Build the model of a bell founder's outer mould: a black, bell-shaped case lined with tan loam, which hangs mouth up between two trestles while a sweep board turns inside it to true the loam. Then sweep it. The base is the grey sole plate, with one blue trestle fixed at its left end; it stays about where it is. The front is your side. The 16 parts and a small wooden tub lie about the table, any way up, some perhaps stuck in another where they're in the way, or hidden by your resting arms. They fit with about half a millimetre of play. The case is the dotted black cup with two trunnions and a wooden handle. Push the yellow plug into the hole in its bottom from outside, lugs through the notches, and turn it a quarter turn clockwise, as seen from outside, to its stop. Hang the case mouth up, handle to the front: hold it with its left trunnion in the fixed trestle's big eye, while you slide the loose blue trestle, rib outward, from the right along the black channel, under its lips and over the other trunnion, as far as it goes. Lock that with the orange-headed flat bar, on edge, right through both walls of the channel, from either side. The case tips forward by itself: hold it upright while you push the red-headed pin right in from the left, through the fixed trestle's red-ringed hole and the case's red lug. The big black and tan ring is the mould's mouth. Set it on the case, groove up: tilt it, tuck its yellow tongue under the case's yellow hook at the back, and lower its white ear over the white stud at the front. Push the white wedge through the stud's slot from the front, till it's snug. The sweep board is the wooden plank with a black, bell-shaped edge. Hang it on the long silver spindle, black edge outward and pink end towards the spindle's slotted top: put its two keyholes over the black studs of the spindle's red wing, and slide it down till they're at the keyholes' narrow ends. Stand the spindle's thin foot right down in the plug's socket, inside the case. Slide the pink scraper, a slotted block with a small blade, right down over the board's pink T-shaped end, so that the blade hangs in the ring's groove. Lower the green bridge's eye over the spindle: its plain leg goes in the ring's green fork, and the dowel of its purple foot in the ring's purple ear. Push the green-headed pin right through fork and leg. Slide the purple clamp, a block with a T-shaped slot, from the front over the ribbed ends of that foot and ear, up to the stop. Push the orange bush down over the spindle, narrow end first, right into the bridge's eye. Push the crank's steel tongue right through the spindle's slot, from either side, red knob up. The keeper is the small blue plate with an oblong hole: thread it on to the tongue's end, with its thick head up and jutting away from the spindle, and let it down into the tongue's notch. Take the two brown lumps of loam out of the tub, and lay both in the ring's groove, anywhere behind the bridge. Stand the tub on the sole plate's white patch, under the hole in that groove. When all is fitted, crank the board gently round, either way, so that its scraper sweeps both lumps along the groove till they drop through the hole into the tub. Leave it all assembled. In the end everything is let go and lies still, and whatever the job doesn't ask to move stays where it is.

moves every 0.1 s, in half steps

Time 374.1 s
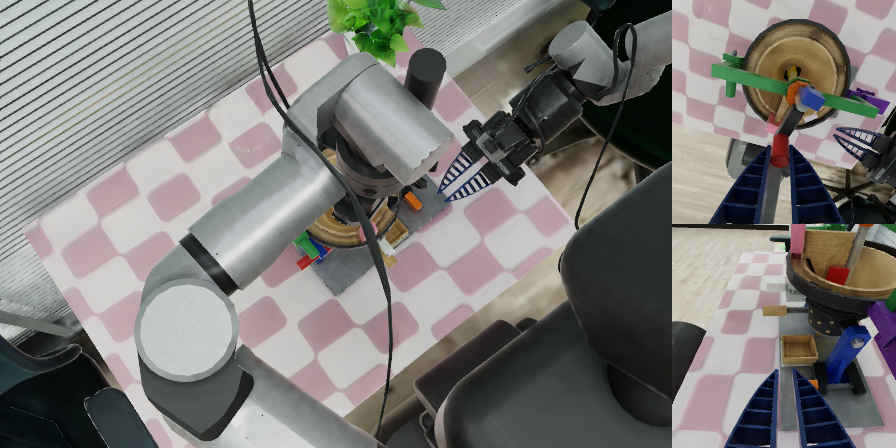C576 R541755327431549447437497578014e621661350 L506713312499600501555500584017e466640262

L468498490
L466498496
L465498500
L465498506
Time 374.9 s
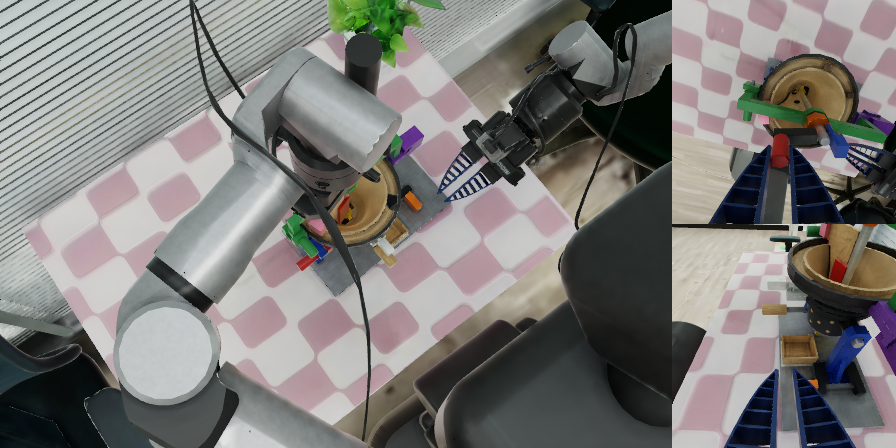C576 R541755327431549447437497578014e621661350 L494713314499600501555499584017e463641258

L477500525
L484500529
L489500533
L496500534
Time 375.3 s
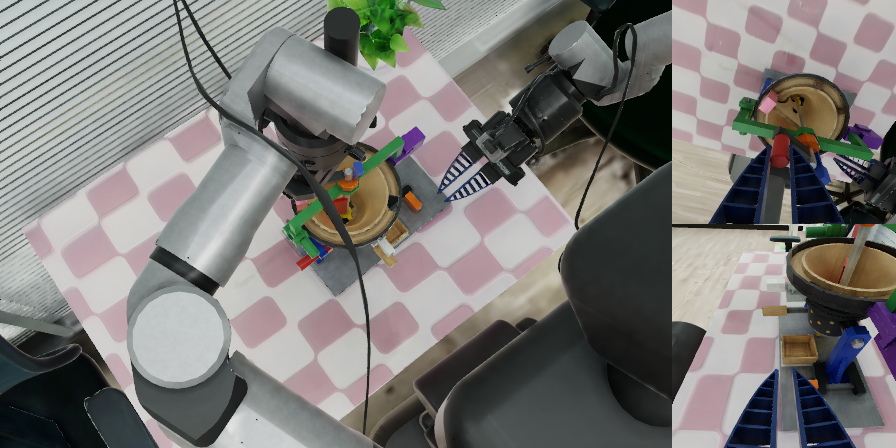C576 R541755327431549447437497578014e621661350 L490712321499600502555499584017e465642261

L500500533
L504500531
L509500529
L510500522e522490520
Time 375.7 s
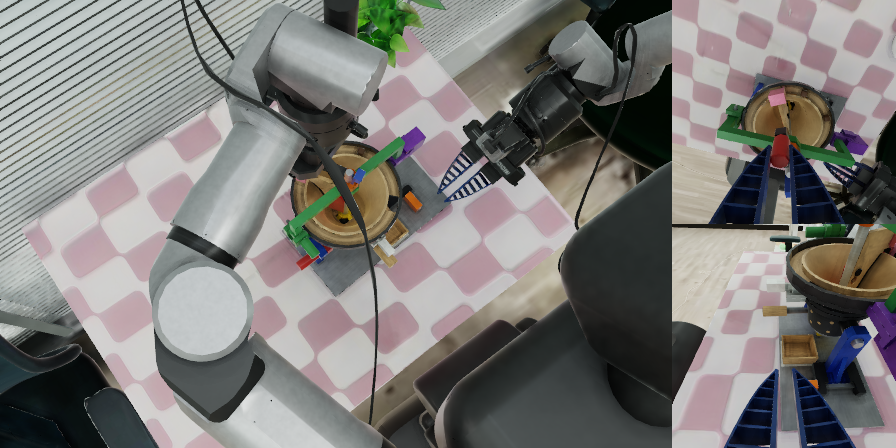C576 R541755327431549447437497578014e621661350 L491712327499600502555499584017e469642266

L509500517e518490513
L503500508
hold
hold
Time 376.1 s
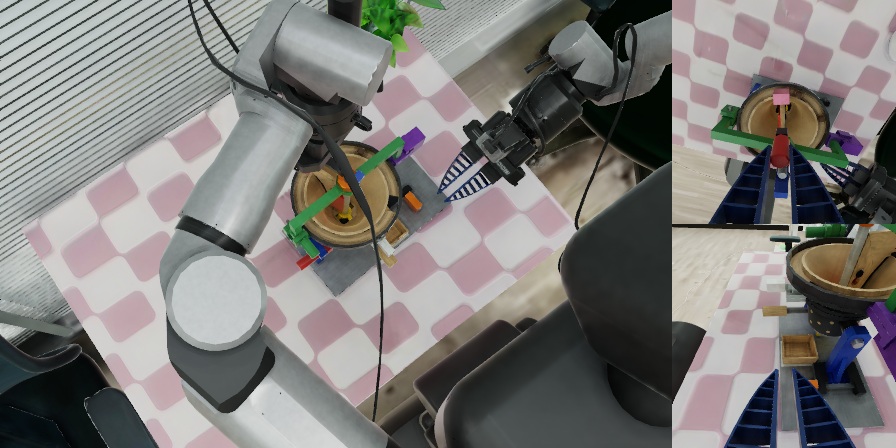C576 R541755327431549447437497578014e621661350 L492712329499600502555499584017e471641268

hold
L503500503
L506500505
L507500507
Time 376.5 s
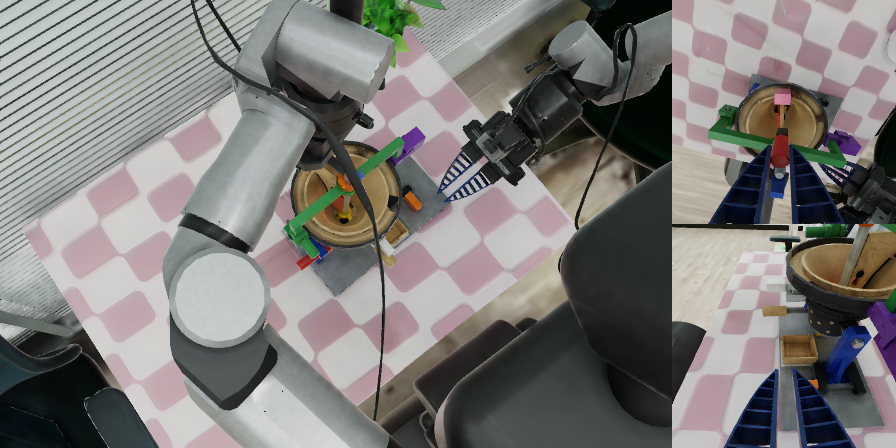C576 R541755327431549447437497578014e621661350 L493712330499600502555499584017e472641268

L506500505
L504500504
L506500505
L507500504
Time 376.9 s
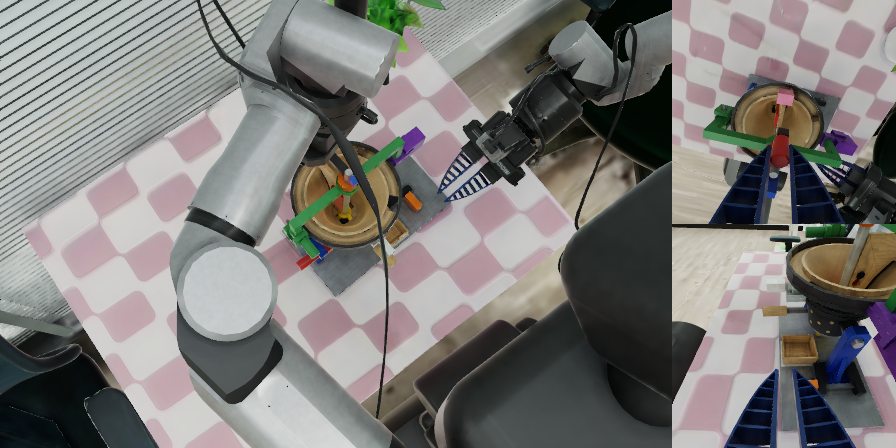C576 R541755327431549447437497578014e621661350 L494712331499600502555499584017e473641269

L506500503
L506500503
L507500504
L509500505
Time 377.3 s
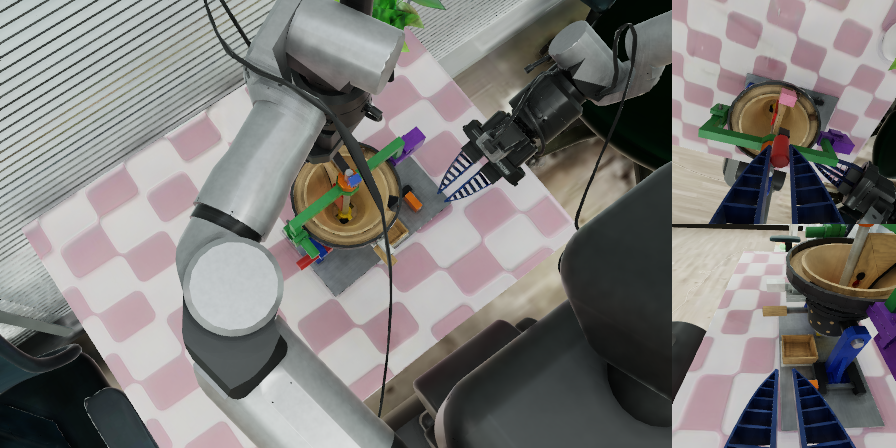C576 R541755327431549447437497578014e621661350 L495712332499600502555499584017e475641270

L507500504
L506500503e507488504
L506500503e507488504
L507500504
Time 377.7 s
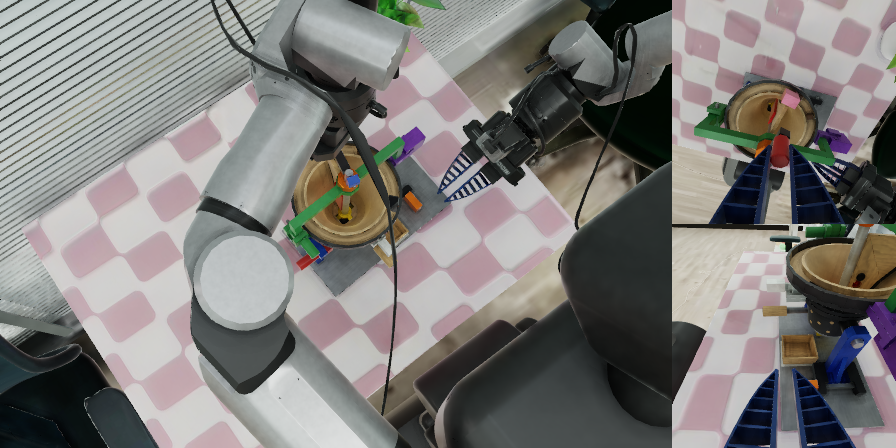C576 R541755327431549447437497578014e621661350 L496712333499600502555500584017e476640271

L509500502
L509500502
L509500502
L511500502
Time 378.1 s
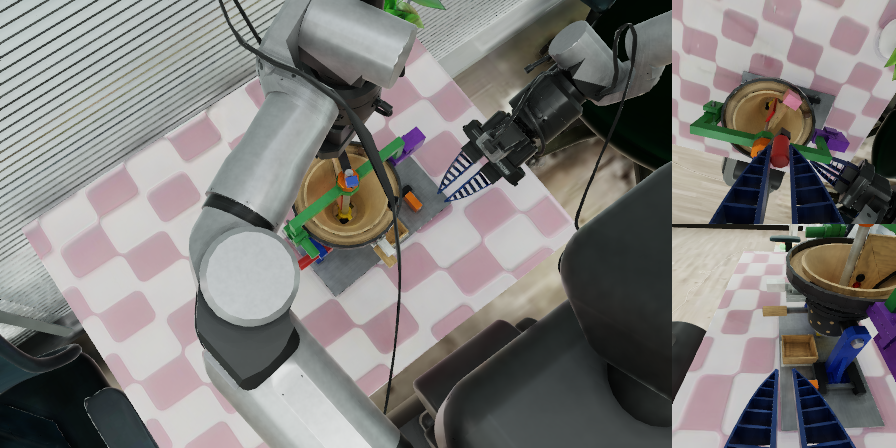C576 R541755327431549447437497578014e621661350 L498712333498600502555500584017e477640272

L509500502
L509500502
L510500501
L513500501
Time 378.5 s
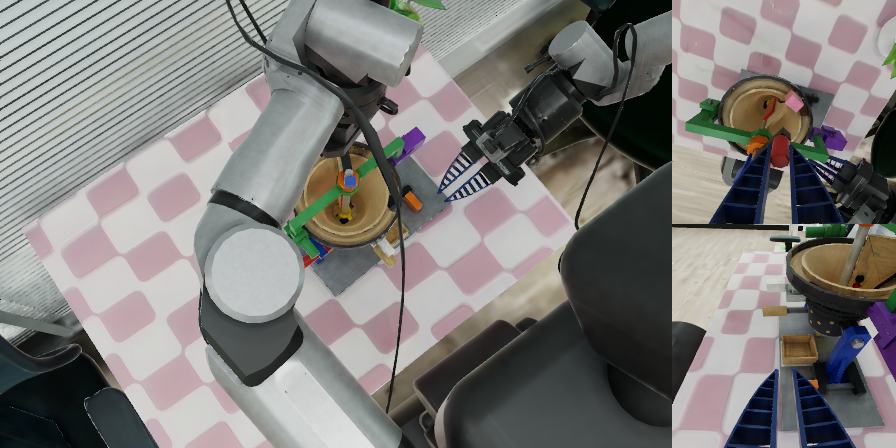C576 R541755327431549447437497578014e621661350 L499712334498600502555500584017e478640273

L510500501
L510500501
L511500499
L513500501
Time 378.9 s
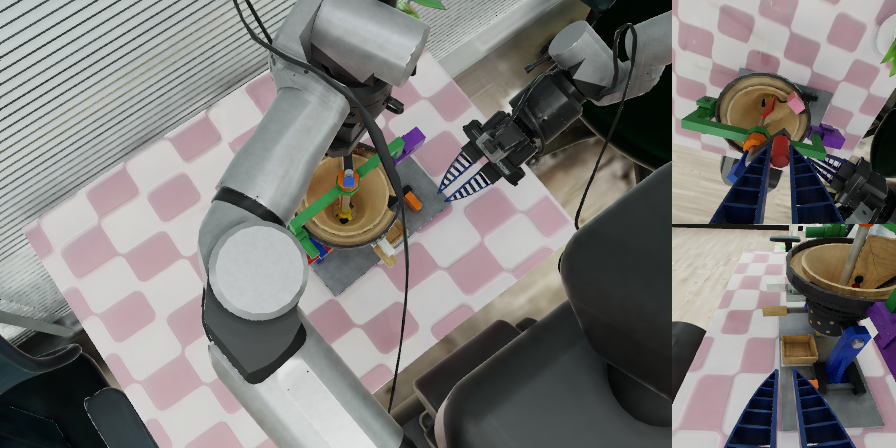C576 R541755327431549447437497578014e621661350 L501712334498600501554500584017e479640273

L511500499
L511500499
L513500498
L515500498
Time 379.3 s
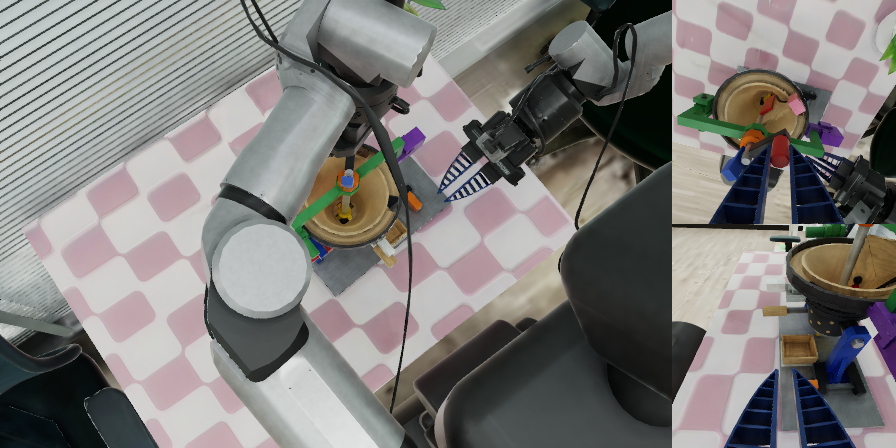C576 R541755327431549447437497578014e621661350 L502713334498600502554500584017e479640274

L513500498
L511500497
L511500497
L513500498
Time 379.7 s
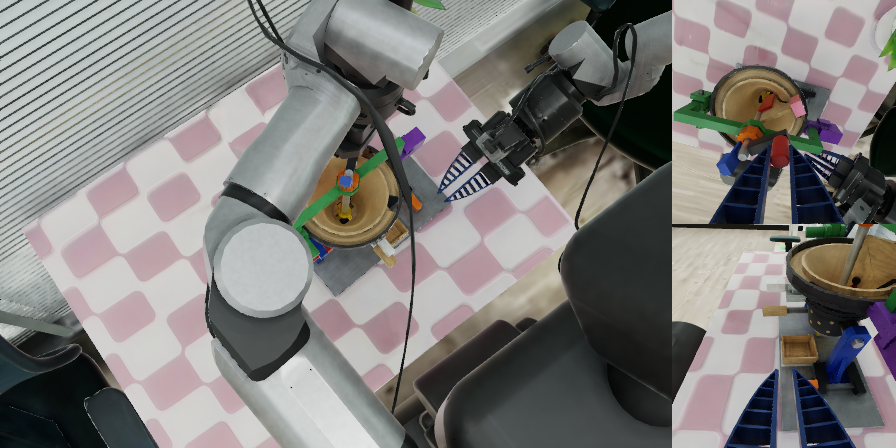C576 R541755327431549447437497578014e621661350 L504713334498600502554500584017e480640274

L511500497
L512500495
L512500495
L511500497
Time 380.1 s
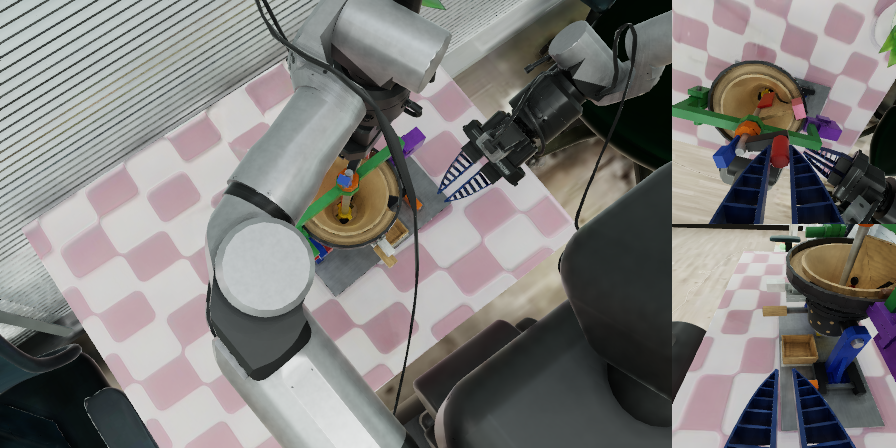C576 R541755327431549447437497578014e621661350 L506713333498600502554500584017e480639274

L510500495
L511500494
L511500494
L510500495
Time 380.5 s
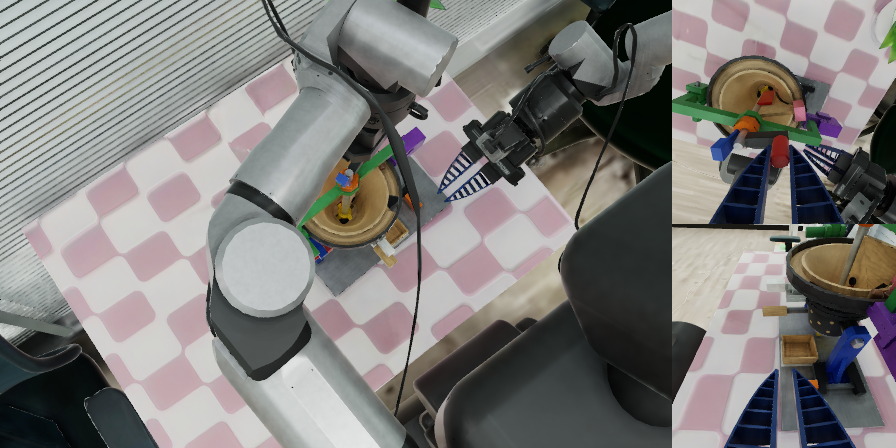C576 R541755327431549447437497578014e621661350 L507713332498600502555500584017e480639274

L510500495
L510500495
L510500492
L510500492
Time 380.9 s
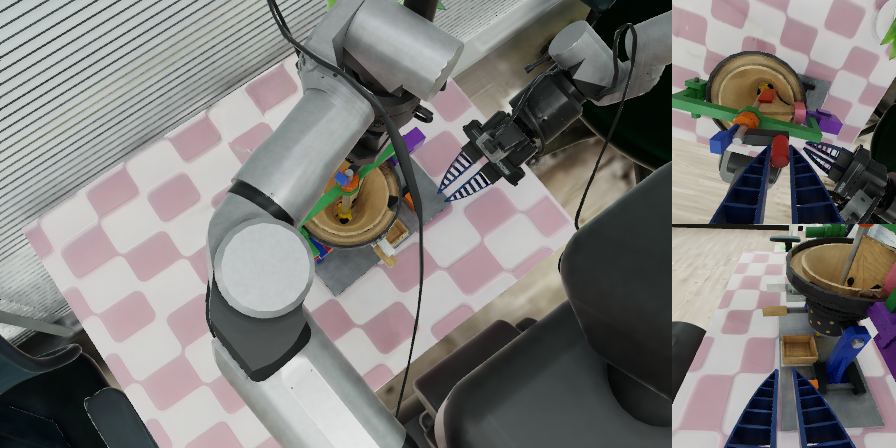C576 R541755327431549447437497578014e621661350 L509713331498600502555500584017e480639274

L508500494
L508500494
L510500492
L510500492
